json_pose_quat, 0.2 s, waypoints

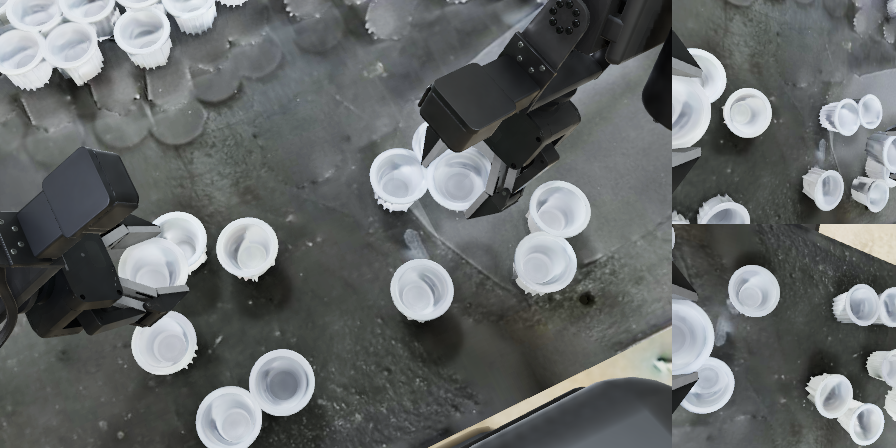R 343 -184 112, -9 43 -90, 98 20 0, 53. L 383 89 110, 2 -59 -81, -100 -5 1, 53. Camera 162 21 753, 28 -13 -95, -42 -91 0
{"right": {"position": [0.343, -0.184, 0.112], "rotation": [0.174, -0.616, -0.755, -0.144], "gripper": 0.053}, "left": {"position": [0.383, 0.089, 0.110], "rotation": [0.216, 0.689, -0.654, 0.223], "gripper": 0.053}}

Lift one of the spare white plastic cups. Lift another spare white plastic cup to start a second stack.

{"right": {"position": [0.316, -0.162, 0.113], "rotation": [0.178, -0.611, -0.758, -0.143], "gripper": 0.042}, "left": {"position": [0.383, 0.059, 0.115], "rotation": [0.218, 0.686, -0.657, 0.225], "gripper": 0.043}}
